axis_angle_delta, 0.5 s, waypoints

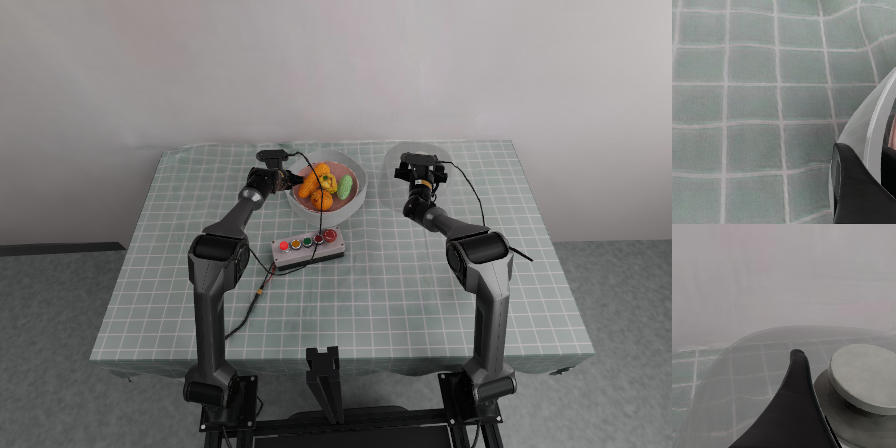R 586 -227 133, 97 -19 -15, -19 -98 0, 67. L 578 169 68, 64 -10 -76, -8 -99 7, 10. Camera -107 10 884, 54 1 -84, -2 -100 -2

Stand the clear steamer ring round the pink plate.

right position: 0.4 -0.1 -0.1; rotation: 0.21 0.79 -0.58 0.4; gripper: 6.8
left position: 0.0 0.2 -0.9; rotation: 0.66 0.64 0.41 0.8; gripper: 0.0
